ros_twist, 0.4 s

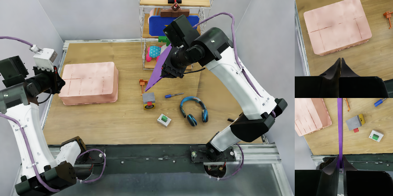R 235 -73 330, 46 28 -84, -31 -84 -45, 4. L 236 331 290, 80 -19 -57, -23 -97 -1, 0. Camera -167 -19 861, 49 2 -87, -1 -100 -2

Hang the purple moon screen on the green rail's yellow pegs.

right_twist: {linear: {x: 0.021, y: -0.026, z: 0.006}, angular: {x: 0.19, y: 0.15, z: -0.14}}
right_gripper: {position: 0.000}
left_twist: {linear: {x: 0.000, y: 0.000, z: 0.000}, angular: {x: 0.00, y: 0.00, z: 0.00}}
left_gripper: {position: 0.000}
